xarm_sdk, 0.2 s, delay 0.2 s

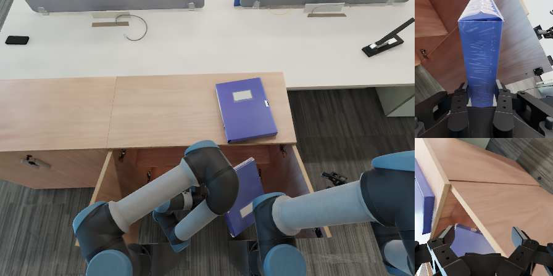R 292 -543 438, 55 48 -68, -51 -46 -73, 85. L 255 -92 307, 10 -89 -45, -49 -44 75, 35. Camera 76 -34 1442, 40 -1 -92, -3 -100 -1
right.set_servo_cartesian([292.0, -542.6, 437.6, -133.0, -0.3, -48.3])
right.set_gripper_position(846)
left.set_servo_cartesian([255.5, -91.8, 307.0, 120.9, -28.7, -9.5])
left.set_gripper_position(346)

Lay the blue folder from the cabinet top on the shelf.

right.set_gripper_position(848)
left.set_servo_cartesian([248.3, -79.6, 271.6, 123.6, -25.1, -11.2])
left.set_gripper_position(1)
